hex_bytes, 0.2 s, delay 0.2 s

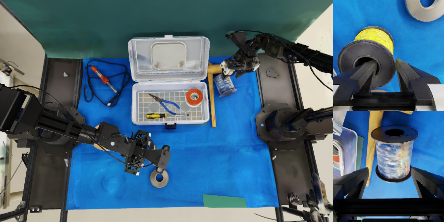R 261 784 366, -23 95 -19, 92 28 28, 62. L -100 810 52, 8 100 -3, -28 -1 -96, 24. Camera 890, -1 96 27, 100 1 0

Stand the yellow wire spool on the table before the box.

81A81E8BA7E37F67FA000800800800800800800FFF
